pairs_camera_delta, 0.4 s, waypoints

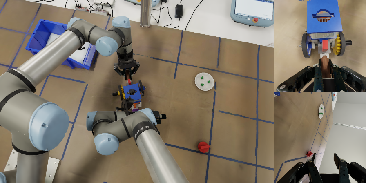R 108 124 796, 94 3 35, 31 -52 -80, 54. L -49 -75 967, 6 70 71, -99 15 -7, 23. Camera 972, 0 -31 -95

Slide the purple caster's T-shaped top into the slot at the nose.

R: position x=+32 y=-14 z=-5 rotation rx=+1.3 ry=-5.8 rz=+4.5 grip=+1 | L: position x=+0 y=+1 z=-3 rotation rx=+2.1 ry=-0.1 rz=+0.0 grip=-23
